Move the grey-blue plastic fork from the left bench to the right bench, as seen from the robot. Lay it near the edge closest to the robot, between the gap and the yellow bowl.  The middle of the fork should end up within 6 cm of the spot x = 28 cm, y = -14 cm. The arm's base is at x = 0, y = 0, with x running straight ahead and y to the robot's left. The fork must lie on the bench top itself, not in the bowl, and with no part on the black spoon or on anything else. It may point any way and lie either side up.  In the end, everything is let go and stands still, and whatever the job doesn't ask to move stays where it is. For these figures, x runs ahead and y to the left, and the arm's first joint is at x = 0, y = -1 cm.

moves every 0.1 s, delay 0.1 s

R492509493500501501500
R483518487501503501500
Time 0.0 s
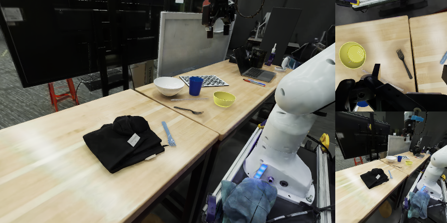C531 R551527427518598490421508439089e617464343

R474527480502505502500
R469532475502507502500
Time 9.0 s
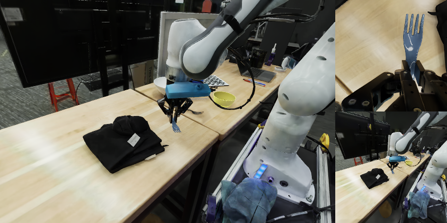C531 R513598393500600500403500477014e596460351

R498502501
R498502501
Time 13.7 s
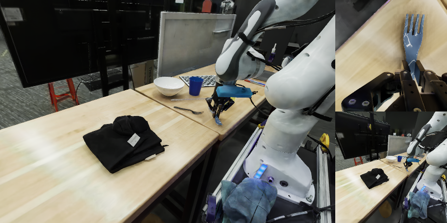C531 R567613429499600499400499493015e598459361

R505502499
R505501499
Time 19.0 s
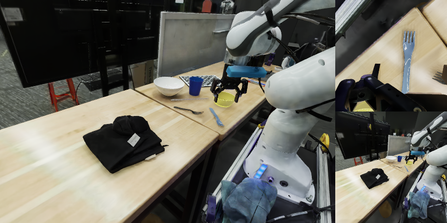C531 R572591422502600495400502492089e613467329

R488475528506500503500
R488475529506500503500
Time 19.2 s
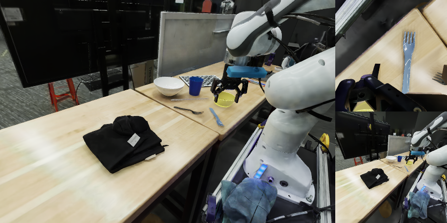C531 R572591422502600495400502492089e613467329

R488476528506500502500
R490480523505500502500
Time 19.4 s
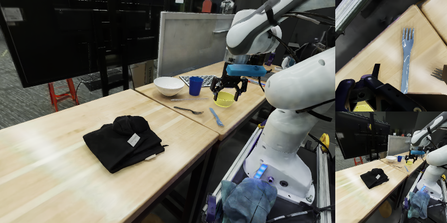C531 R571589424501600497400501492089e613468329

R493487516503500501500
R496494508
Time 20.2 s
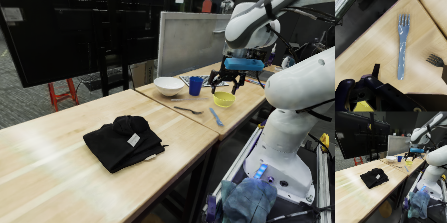C531 R569585429500600500400500492089e613467329

hold
hold
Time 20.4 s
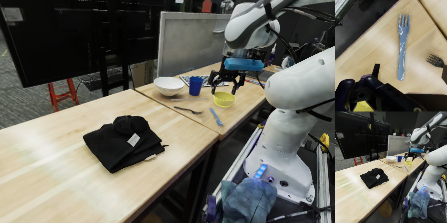C531 R569585429500600500400500492089e613467330

hold
hold
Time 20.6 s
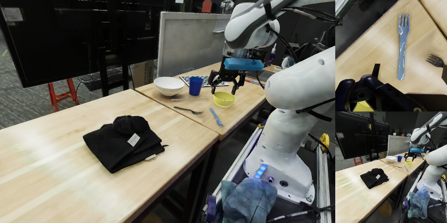C531 R569585429500600500400500492089e612467330

hold
hold
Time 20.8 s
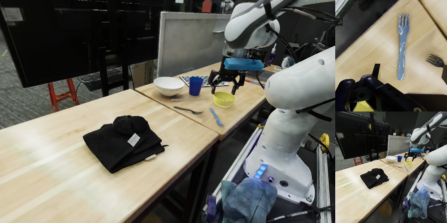C531 R569585429500600500400500492089e612467330

hold
hold
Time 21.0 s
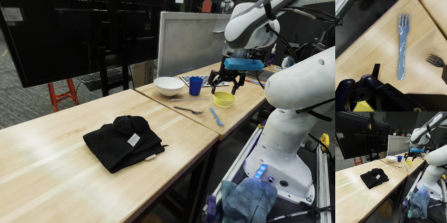C531 R569585429500600500400500492089e612467330

hold
hold
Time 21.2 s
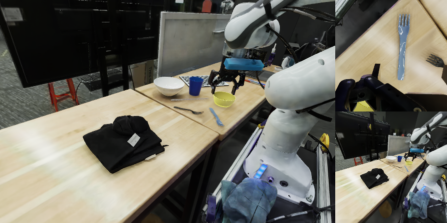C531 R569585429500600500400500492089e612467330

hold
hold
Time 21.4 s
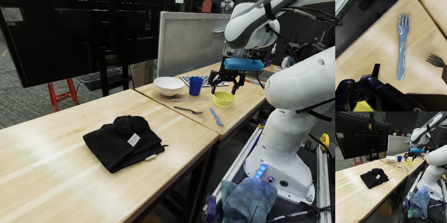C531 R569585429500600500400500492089e612467330

hold
hold
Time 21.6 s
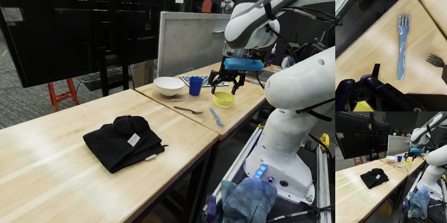C531 R569585429500600500400500492089e612467330

done
